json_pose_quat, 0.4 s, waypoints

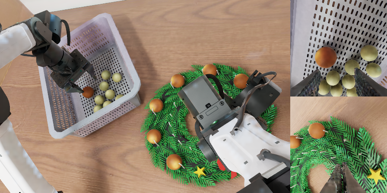R 298 -90 73, 60 0 -80, -51 -77 -38, 0. L 391 355 63, 6 -3 -100, 78 -63 6, 46. Camera -2 -201 699, 43 44 -79, 21 -90 -39
{"right": {"position": [0.298, -0.090, 0.073], "rotation": [0.106, -0.892, 0.323, -0.299], "gripper": 0.000}, "left": {"position": [0.391, 0.355, 0.063], "rotation": [0.026, 0.902, 0.431, 0.020], "gripper": 0.046}}

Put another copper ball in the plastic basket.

{"left": {"position": [0.395, 0.301, 0.122], "rotation": [0.044, 0.903, 0.426, 0.028]}}
